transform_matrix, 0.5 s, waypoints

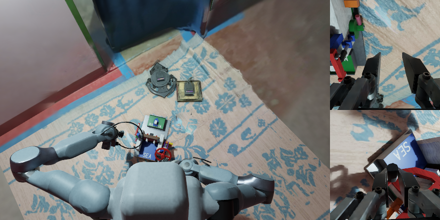R 202 11 163, 21 51 -84, 64 57 51, 15. L 383 268 220, 24 -5 -97, 23 97 0, 29. Camera 48 -24 1555, 35 0 -94, 0 -100 0
right matrix: -0.737 0.642 0.210 0.202 0.643 0.573 0.508 0.011 0.205 0.510 -0.836 0.163; gripper: 0.015
left matrix: -0.944 0.227 0.238 0.383 0.221 0.974 -0.052 0.268 -0.244 0.003 -0.970 0.220; gripper: 0.029

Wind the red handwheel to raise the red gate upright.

right matrix: -0.735 0.647 0.200 0.222 0.643 0.574 0.506 0.037 0.213 0.501 -0.839 0.177; gripper: 0.000
left matrix: -0.944 0.227 0.238 0.384 0.221 0.974 -0.052 0.268 -0.244 0.003 -0.970 0.220
